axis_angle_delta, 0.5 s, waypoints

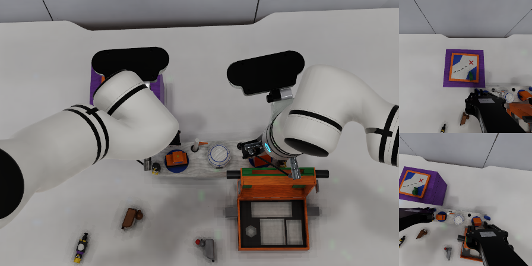R 399 -46 94, 17 3 -99, 15 -99 0, 36. L 428 133 78, 17 0 -98, -3 -100 0, 13. Camera 162 78 931, 31 -2 -95, -8 -100 0

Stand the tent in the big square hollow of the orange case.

right position: 0.1 -0.2 -2.9; rotation: -0.90 0.18 0.40 0.1; gripper: 3.6
left position: 0.0 0.0 0.0; rotation: -0.79 0.31 -0.53 0.1; gripper: 0.0
